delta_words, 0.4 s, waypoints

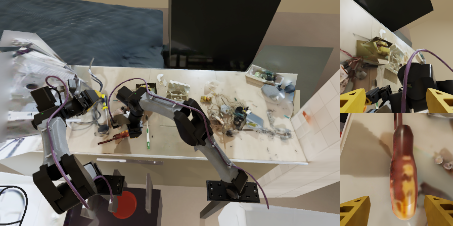R -178 831 446, -34 92 -17, -35 4 94, 54. L -291 636 487, 59 33 73, 58 -81 -10, 60. Camera 877, 1 84 55, 100 -1 0

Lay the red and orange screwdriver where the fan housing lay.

R left 20 down 32 near 1 tipaway 1 tipleft 1 close 1 L right 0
